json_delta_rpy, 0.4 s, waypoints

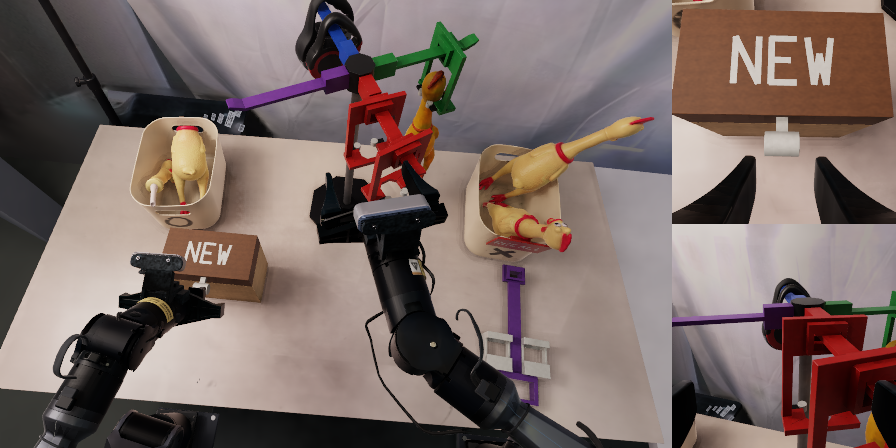R 345 -19 456, 96 29 -5, 28 -96 -2, 99. L 232 271 213, 53 -1 -85, -1 -100 0, 35. Camera 53 10 902, 44 2 -90, 9 -100 2

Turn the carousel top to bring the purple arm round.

{"right": {"position": {"x": 21.1, "y": -46.1, "z": -3.1}, "rotation": {"roll": -1.1, "pitch": -0.5, "yaw": 8.3}}, "left": {"position": {"x": -2.8, "y": 1.0, "z": -3.0}, "rotation": {"roll": 0.1, "pitch": 1.3, "yaw": -0.1}, "grip": 0.36}}
